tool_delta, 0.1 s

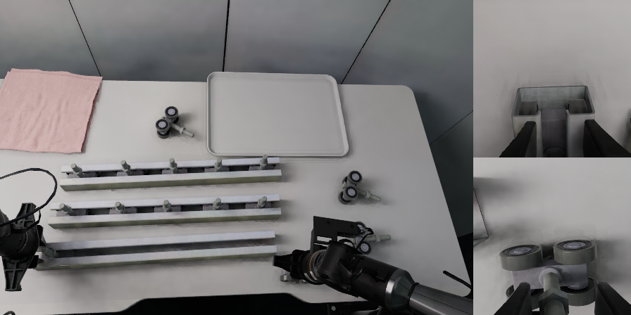R 217 766 107, 5 99 13, 99 -3 -14, 39. L -351 789 132, 0 100 0, -6 0 100, 29. Camera 843, 8 90 42, 100 -9 0

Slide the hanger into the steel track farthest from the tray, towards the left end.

R504499498501503500501 L498497506502499500501
